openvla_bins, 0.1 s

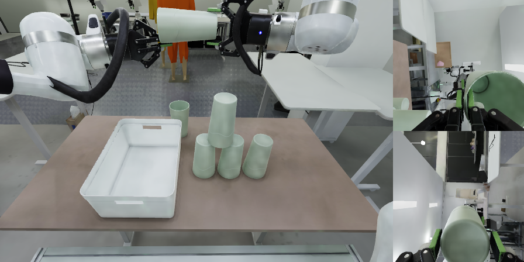R 36 -299 527, -94 -22 27, 0 78 63, 72. L -87 -268 551, 94 -25 24, -5 -78 -62, 6. Camera 576, 2 -78 -63

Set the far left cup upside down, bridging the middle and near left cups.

128 128 128 128 128 127 96 128 128 128 128 128 128 12
